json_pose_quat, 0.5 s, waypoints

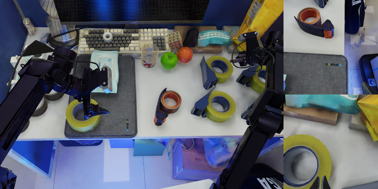R 513 -582 128, 65 3 -76, 5 -100 1, 0. L 354 -1 220, -7 -72 -69, -99 10 0, 87. Camera -14 -3 858, 49 -15 -86, -20 -98 6
{"right": {"position": [0.513, -0.582, 0.128], "rotation": [0.007, -0.937, -0.025, -0.348], "gripper": 0.000}, "left": {"position": [0.354, -0.001, 0.220], "rotation": [0.291, 0.615, -0.684, 0.264], "gripper": 0.087}}

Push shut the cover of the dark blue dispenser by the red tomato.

{"right": {"position": [0.501, -0.507, 0.127], "rotation": [0.075, -0.919, -0.198, -0.332]}, "left": {"gripper": 0.088}}
